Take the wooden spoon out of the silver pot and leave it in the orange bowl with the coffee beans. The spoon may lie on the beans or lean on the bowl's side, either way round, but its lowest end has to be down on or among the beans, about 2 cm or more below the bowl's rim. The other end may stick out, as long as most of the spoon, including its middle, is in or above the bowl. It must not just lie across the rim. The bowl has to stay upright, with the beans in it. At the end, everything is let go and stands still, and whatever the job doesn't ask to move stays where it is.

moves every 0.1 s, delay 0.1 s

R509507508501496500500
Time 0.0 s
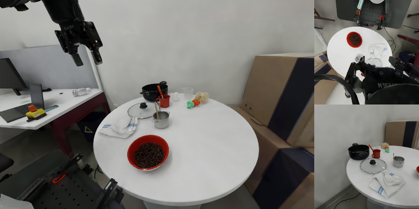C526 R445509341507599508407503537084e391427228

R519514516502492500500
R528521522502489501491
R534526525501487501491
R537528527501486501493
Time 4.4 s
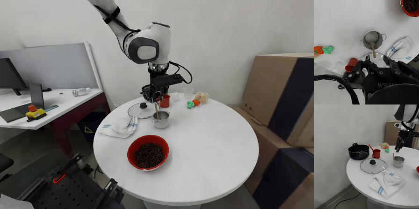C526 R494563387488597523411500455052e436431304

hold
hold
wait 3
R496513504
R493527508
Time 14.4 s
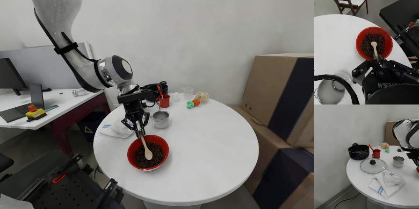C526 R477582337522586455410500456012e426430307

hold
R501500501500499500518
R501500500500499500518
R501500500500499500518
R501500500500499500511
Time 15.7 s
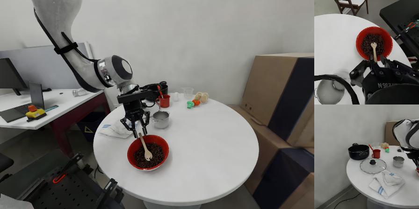C526 R477582337522586455411499455030e426430307

R500483503500500500537
R498466506500500500537
R496445510500500500540
R494429513500501500540
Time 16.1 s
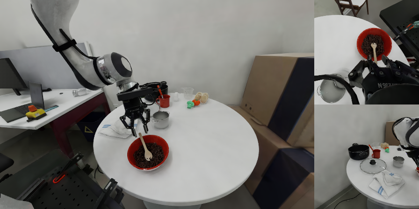C526 R477578338523586455411499455045e425428304

R494443510501501500535
R493464507501501500527
R493486502500501501518
R493499499499501501510
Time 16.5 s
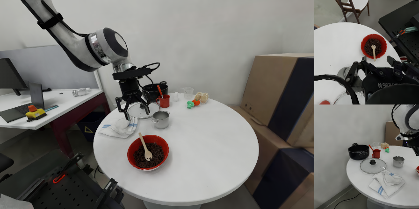C526 R478562341524587456411502455078e423422293

R493504499
R494504500
R495503502
R497502502
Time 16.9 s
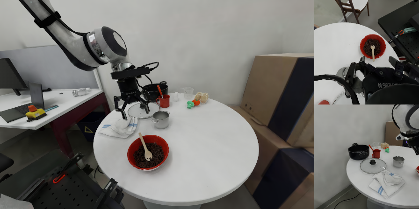C526 R476561340523587456411501454084e422422292

R499502502
R502501501
R503500502
R503499502
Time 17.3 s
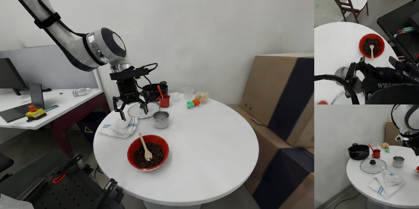C526 R475562340522587455411500455084e422422292

R502499502
hold
hold
hold
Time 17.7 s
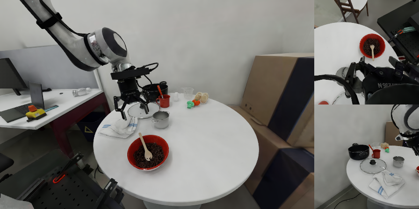C526 R476562341523587455411500455084e422422293

hold
hold
hold
hold
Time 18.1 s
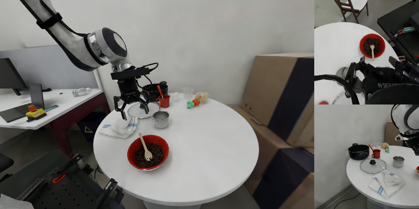C526 R476562341523586455411500455084e422422293

hold
hold
hold
hold
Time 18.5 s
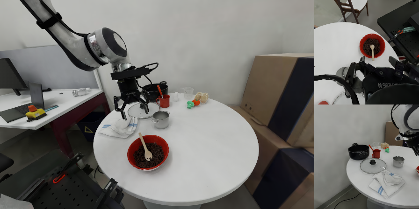C526 R476562341523586455411500455084e422422293

hold
hold
hold
hold
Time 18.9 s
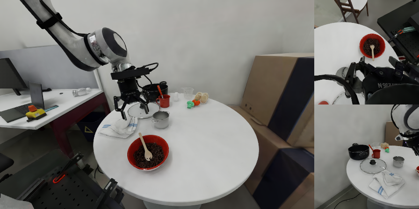C526 R476562341523586455411500455084e422422293

done
